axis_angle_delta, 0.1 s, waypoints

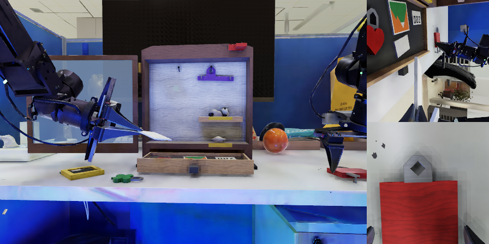R 407 -349 19, 33 -4 -94, -13 -99 -1, 77. L 429 75 92, 11 -95 -30, -3 -30 95, 2. Camera -39 -17 124, 100 0 -3, 0 -100 0

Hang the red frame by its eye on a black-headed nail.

right position: -0.1 0.0 -0.3; rotation: 0.27 0.56 -0.79 0.3; gripper: 7.7
left position: 0.0 0.0 0.0; rotation: -0.55 -0.75 -0.36 0.2; gripper: 0.0
